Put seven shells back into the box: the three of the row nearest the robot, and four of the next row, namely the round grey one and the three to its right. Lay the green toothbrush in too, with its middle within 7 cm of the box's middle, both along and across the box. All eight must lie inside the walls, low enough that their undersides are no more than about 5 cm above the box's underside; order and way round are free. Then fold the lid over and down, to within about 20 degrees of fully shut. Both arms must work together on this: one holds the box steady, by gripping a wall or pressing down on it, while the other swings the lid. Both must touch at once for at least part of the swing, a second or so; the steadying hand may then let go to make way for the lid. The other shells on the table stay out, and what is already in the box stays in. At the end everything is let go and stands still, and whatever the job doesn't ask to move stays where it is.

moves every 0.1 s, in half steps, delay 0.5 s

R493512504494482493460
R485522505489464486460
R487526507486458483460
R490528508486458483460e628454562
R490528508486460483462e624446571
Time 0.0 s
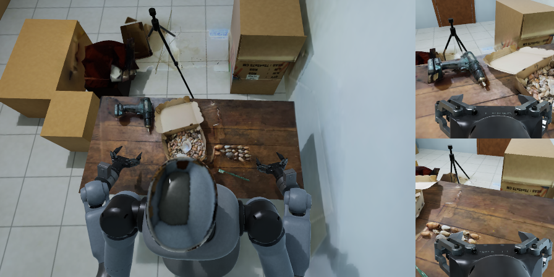C570 R570766330481559579597499524103e567717181 L405766338521558579596504472104e416733192

R486532501484458483475
R486532501484458483490
R491530506486458483500
R491530504486458483500
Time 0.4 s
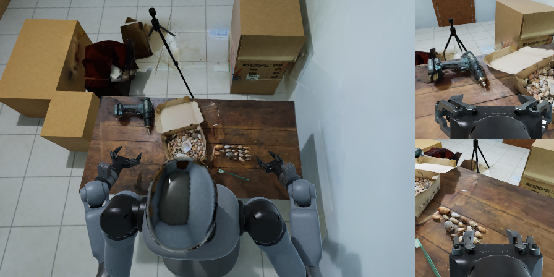C570 R566770331469567568588493548056e584713189 L405766338521558579596504472104e416733192

R493532504486458483500
R493530504486458483500e565424621
R495532503486458483500e556410635
R496532501486458483500
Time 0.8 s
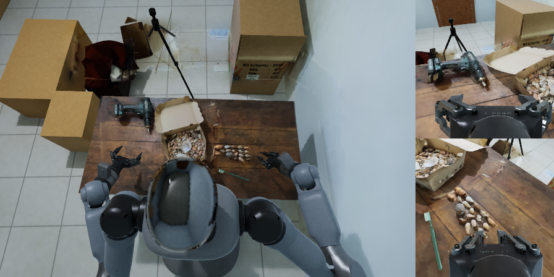C570 R562777331459579546564490576025e609701209 L405766338521558579596504472104e416733192

R498532500486460483500
R498536502486464483500
R500542498488466484500
R498544492492480490500
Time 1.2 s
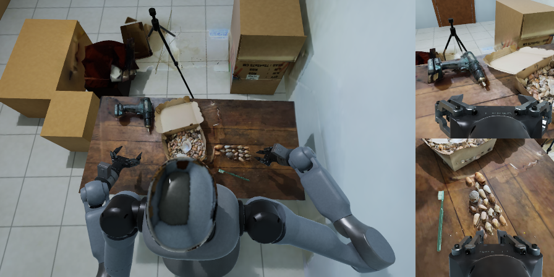C570 R559783332458588524536492593025e621685234 L405766338521558579596504472104e416733192

R495542497497496497500
R496524499
R499508496
hold
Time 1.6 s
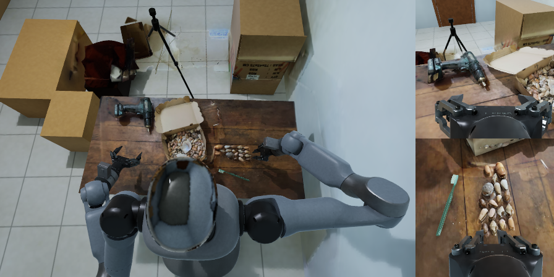C570 R558789332463593507512497599025e625666262 L405766338521558579596504472104e416733192

hold
hold
R491518496
R480536492
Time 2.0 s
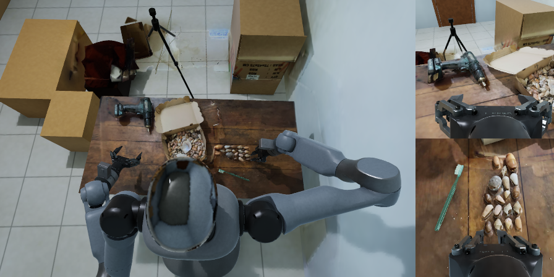C570 R557795331466594503507499600025e622662275 L405766338521558579596504472104e416733192

R481538488
R489532494
R494522499
R496514499
R498506500
hold
